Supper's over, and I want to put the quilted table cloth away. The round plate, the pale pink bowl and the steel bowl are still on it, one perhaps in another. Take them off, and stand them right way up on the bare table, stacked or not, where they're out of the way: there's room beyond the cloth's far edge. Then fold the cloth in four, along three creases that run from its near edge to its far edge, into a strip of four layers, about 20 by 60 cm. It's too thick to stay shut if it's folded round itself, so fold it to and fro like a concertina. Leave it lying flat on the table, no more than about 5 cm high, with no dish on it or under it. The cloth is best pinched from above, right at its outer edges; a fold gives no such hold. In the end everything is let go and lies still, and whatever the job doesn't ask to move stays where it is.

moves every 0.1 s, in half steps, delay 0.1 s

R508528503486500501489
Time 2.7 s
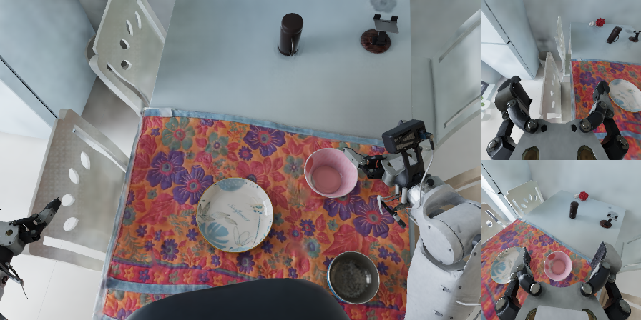C568 R563675340458526587590496544121e582703222 L397677307506529595600496495120e433700194

R515556507474500504489
R525588512459500504473
R531612515447500505479
R535620517443502507467
R533618517443502507477e570464546
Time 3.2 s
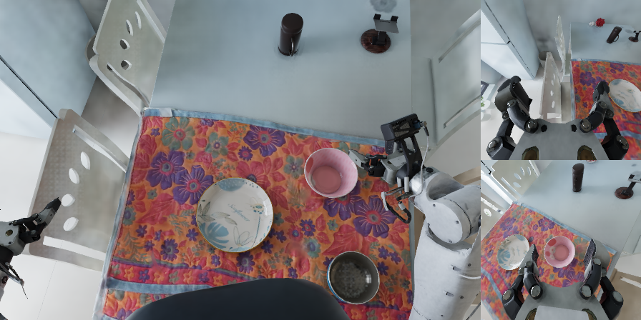C568 R569699343457555571590517541084e588699229 L397677307506529595600496495120e433700194

R533618517443500507468e576456551
R539622514444500503478
R529598513453500504476
R521574512466500503486e532462551
R511536509482500502493e530472525
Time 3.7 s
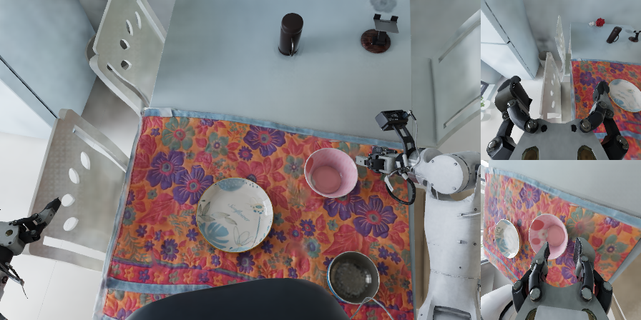C568 R575725346453578542588538529042e598692242 L397677307506529595600496495120e433700194

R510514501494502499500
hold
hold
hold
hold
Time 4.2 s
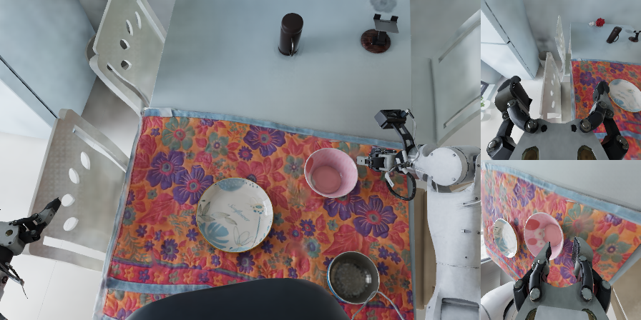C568 R577727346453579540588538528041e601689244 L397677307506529595600496495120e433700194

R492518501
R484536501
R478550498e510496495
R478554498e514492495
R486546495
R486536495
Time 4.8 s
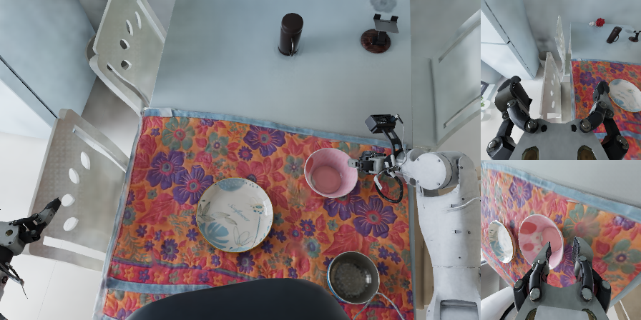C568 R573736347453578541588539527041e602689243 L397677307506529595600496495120e433700194

R492518499498498498460
R496510498498498498460e506496503
R498502500500498500473
R502502500500500500493
hold
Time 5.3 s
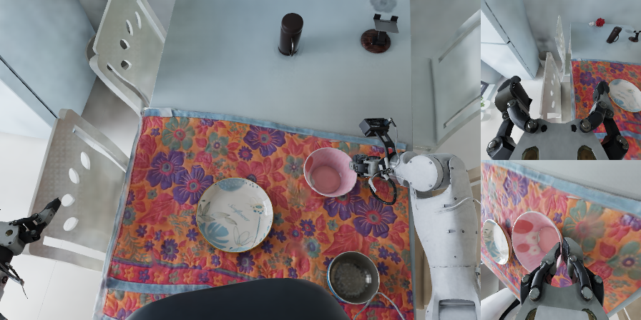C568 R571739347453579540588538528004e602689243 L397677307506529595600496495120e433700194

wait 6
R496472498
R490446495
R449442483
R412456470502496500497e510500481
R389470458500492502497e508500483
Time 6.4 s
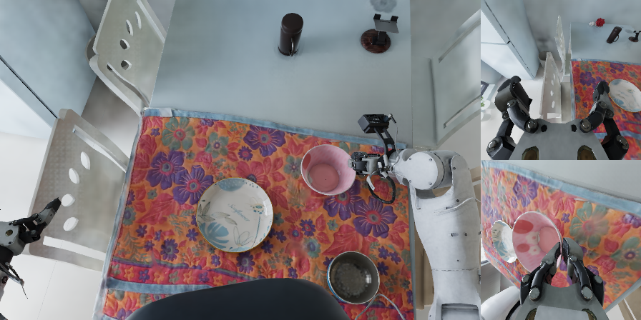C568 R563730343453579540588538527004e602689241 L397677307506529595600496495120e433700194

R392472456500494500497
R388480456502494500497
R382486453502494500497
R378496451500494502497e482512500
R376498453500492502497e481510506
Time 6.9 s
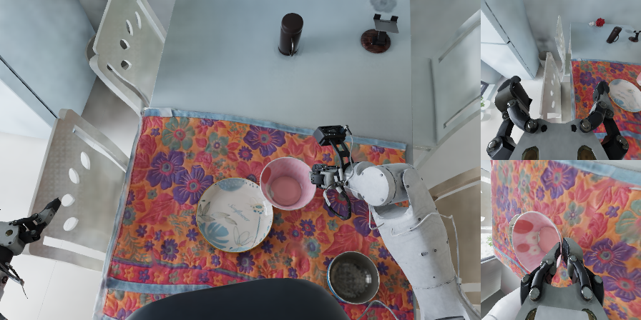C568 R535727332453580538588538530004e599692239 L397677307506529595600496495120e433700194

R382500453502492500497
R382496455502494502497
R399496461
R418496471
R455494486
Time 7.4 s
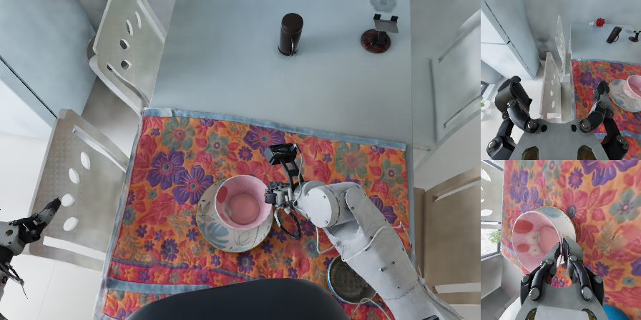C568 R512728323452580536587538532004e593695241 L397677307506529595600496495120e433700194

R480492494e501496508
R496494502e507494507
R498494502
R496494502
R498496500
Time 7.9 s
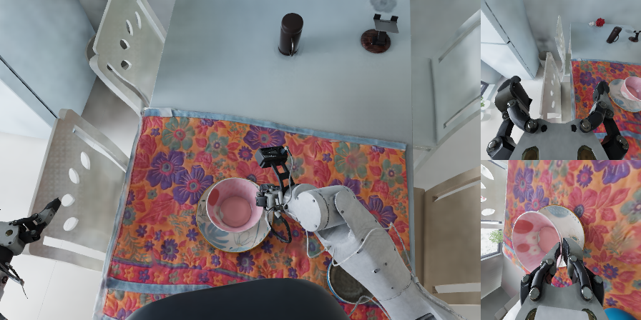C568 R508728321451579536586538533004e592696242 L397677307506529595600496495120e433700194

R498496500
hold
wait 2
R496518498
R494536497
R495550493
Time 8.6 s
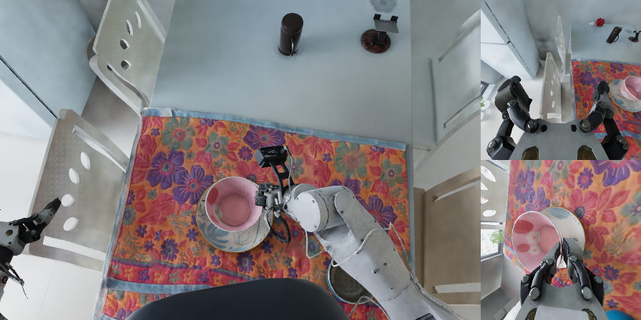C568 R508729322451579537586538533004e591696241 L397677307506529595600496495120e433700194

R497550494
R498538496
R500530496
R500516498500498500525
R500508496500498500525
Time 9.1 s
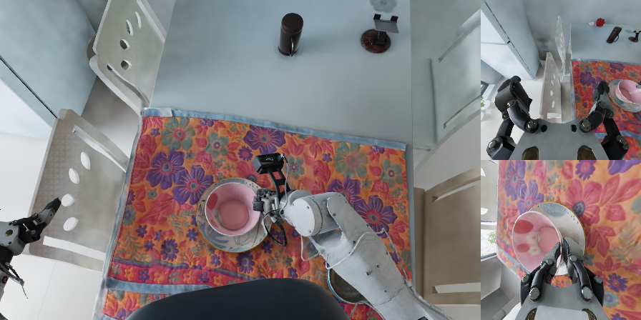C568 R507737321450579536586538534009e590697239 L397677307506529595600496495120e433700194

R500504498500500498518
R502506498
R502506498
R500504498
R500504498
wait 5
R516472497504496498500
R530442497508492497500
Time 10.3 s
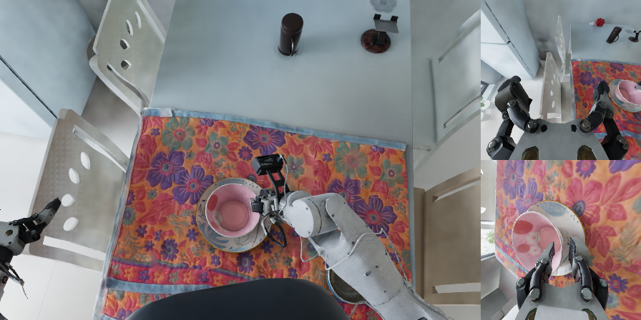C568 R508737320451579536586537535027e594696237 L397677307506529595600496495120e433700194

R566440482513490493500
R594458462515490491500
R616482442513488491505
R623494433513488491505
R629502429511490489505
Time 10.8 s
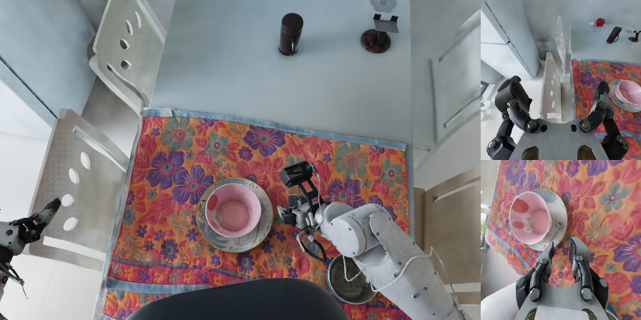C568 R527727312451577540584529547030e609687226 L397677307506529595600496495120e433700194

R627504425511490489500
R627504425511490489500e540416367
R627504423511490489500e507430360
R631504427511492489505
R631502429509492489505
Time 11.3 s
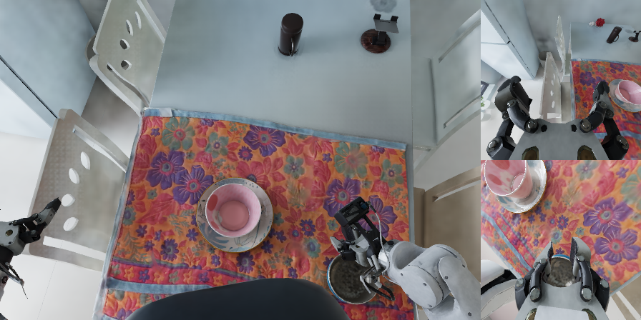C568 R558727294452576545579515559034e621668196 L397677307506529595600496495120e433700194

R610502442507496491505
R590502454507498493500
R548500476
R521500494
hold
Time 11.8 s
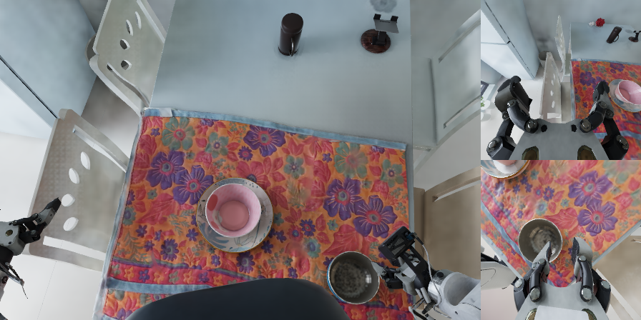C568 R578728283454576547577508563039e615658178 L397677307506529595600496495120e433700194

hold
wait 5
R494518501
R490536505
R488546505
R487548507
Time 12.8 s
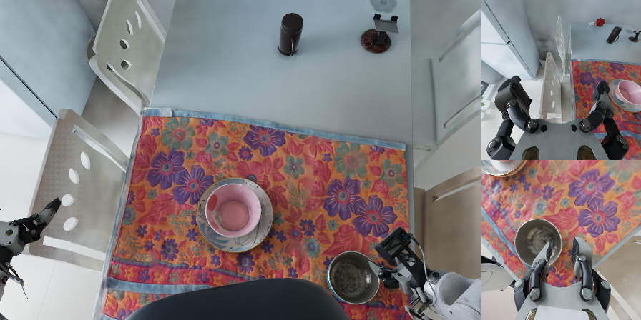C568 R577732284454576547577507563039e615660179 L397677307506529595600496495120e433700194

R490540505
R491532505
R496516504500500500461
R500506502500500500461
R500502502500500500474
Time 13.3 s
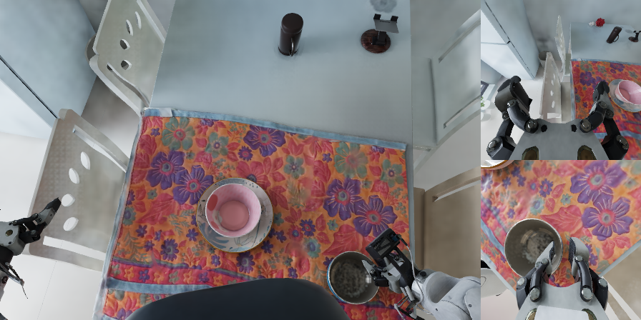C568 R575739284454575547577507563017e616663181 L397677307506529595600496495120e433700194

R500502502500500500494
hold
hold
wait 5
R496472502
R491442505
